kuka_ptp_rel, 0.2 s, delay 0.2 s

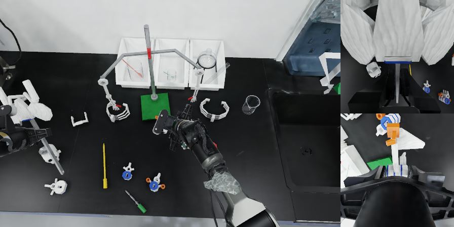R joints 29 132 -118 -6 51 -41, 511 -24 105, 50 18 -85, -85 32 -43, 36. L joints 19 95 -90 -18 61 11, 410 380 240, 57 -9 -82, 15 -97 21, 5. Camera 170 -13 839, 47 2 -88, 4 -100 0

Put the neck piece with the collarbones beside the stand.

R: PTP_REL {A1 1.58, A2 2.88, A3 -3.26, A4 2.77, A5 -1.00, A6 -4.48}
R: GRIP(0.0)
L: GRIP(0.0)
